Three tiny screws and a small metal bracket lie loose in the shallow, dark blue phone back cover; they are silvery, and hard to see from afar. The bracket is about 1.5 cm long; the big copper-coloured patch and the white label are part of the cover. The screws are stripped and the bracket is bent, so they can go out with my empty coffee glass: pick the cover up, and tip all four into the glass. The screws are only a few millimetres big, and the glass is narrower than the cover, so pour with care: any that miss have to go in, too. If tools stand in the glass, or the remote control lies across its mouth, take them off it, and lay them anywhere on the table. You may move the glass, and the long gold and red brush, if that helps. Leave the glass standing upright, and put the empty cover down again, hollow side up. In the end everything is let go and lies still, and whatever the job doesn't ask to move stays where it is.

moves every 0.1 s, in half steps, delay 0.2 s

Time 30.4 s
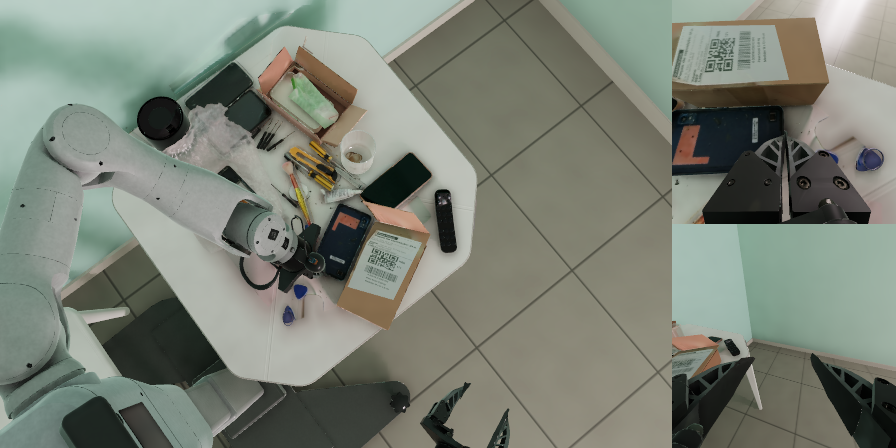C579 R564753221557528577580498441082e450744150 L492797279548585477456501410001e400693315

L501506498
hold
hold
hold
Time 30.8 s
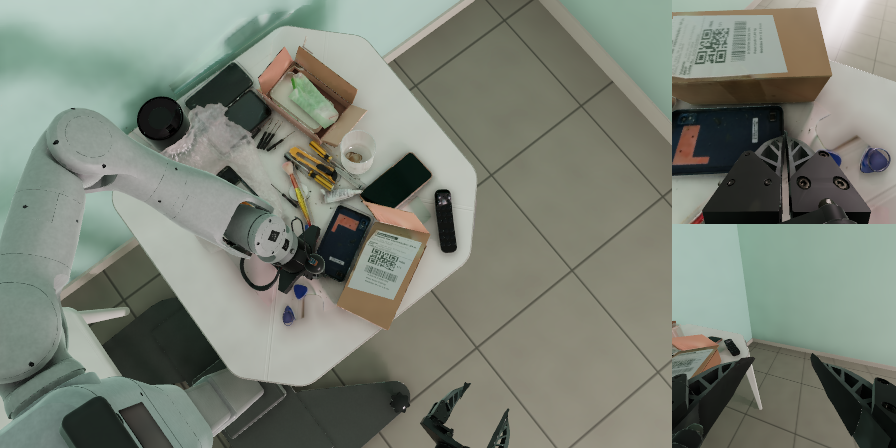C579 R564753221557528577580498441082e450744150 L491799279547585477456500410001e400695315

L503500499498500499519
L501500498498500499519
L500500500500500500512
hold
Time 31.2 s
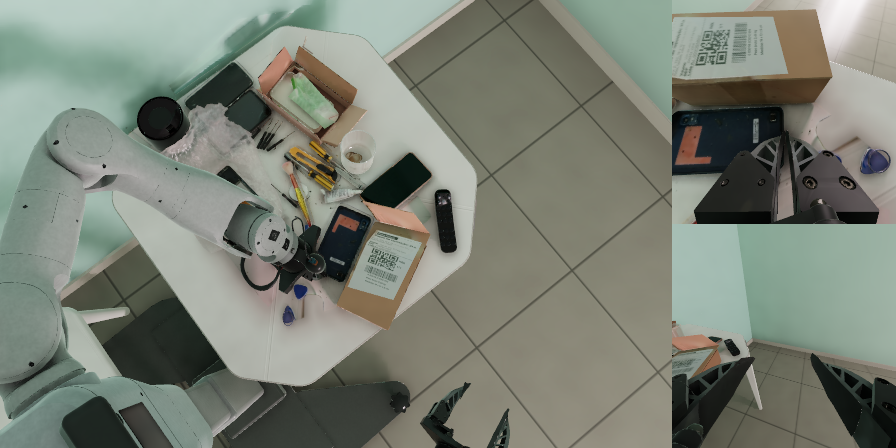C579 R564753221557528577580498441082e450744150 L491799278548585477456500410018e400695315

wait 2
L499490502
L499478502
L501458519
L502442530
